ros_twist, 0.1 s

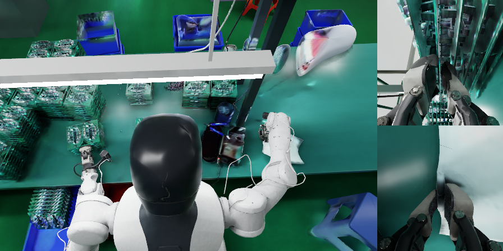R 475 -541 12, 13 -3 -99, -30 -95 -1, 8. L 441 492 73, 97 26 0, 0 0 -100, 3. Camera -111 -48 1216, 50 -3 -87, -5 -100 0

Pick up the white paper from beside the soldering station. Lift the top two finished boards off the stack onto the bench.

right_twist: {linear: {x: 0.011, y: 0.000, z: 0.008}, angular: {x: 0.00, y: 0.00, z: 0.00}}
right_gripper: {position: 0.000}
left_twist: {linear: {x: 0.000, y: 0.000, z: 0.000}, angular: {x: 0.00, y: 0.00, z: 0.00}}
left_gripper: {position: 0.000}
